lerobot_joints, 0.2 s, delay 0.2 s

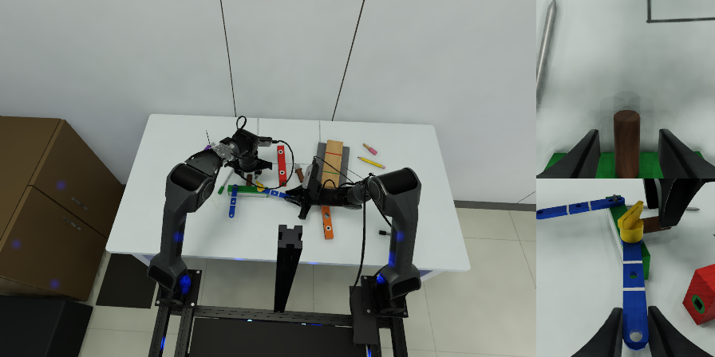R joints 20 119 -42 -63 -55 16, 304 -22 48, 22 86 -46, 97 -25 -1, 18. L joints -26 123 -90 2 60 -27, 384 119 48, 1 0 -100, -3 -100 0, 42. Camera -179 21 1016, 49 3 -87, 4 -100 -1
{"right_j1.pos": 20.1, "right_j2.pos": 119.4, "right_j3.pos": -42.4, "right_j4.pos": -63.3, "right_j5.pos": -55.3, "right_j6.pos": 15.9, "right_grip.pos": 18, "left_j1.pos": -26.0, "left_j2.pos": 122.8, "left_j3.pos": -90.4, "left_j4.pos": 2.0, "left_j5.pos": 59.6, "left_j6.pos": -26.7, "left_grip.pos": 42}

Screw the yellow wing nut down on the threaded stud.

{"right_j1.pos": 20.1, "right_j2.pos": 119.4, "right_j3.pos": -42.4, "right_j4.pos": -63.3, "right_j5.pos": -55.3, "right_j6.pos": 15.9, "right_grip.pos": 0, "left_j1.pos": -25.3, "left_j2.pos": 123.9, "left_j3.pos": -89.2, "left_j4.pos": 1.6, "left_j5.pos": 57.3, "left_j6.pos": -26.5, "left_grip.pos": 42}
